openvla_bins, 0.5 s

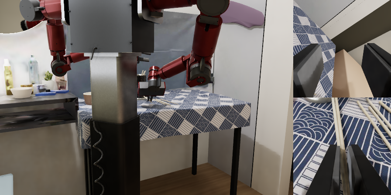R 18 4 1412, -8 50 86, 99 -2 10, 7. L 8 -258 1477, 98 11 16, 19 -71 -68, 41. Camera 295, 0 -98 -18

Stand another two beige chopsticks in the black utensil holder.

137 107 110 151 120 132 4 128 128 128 128 128 128 132
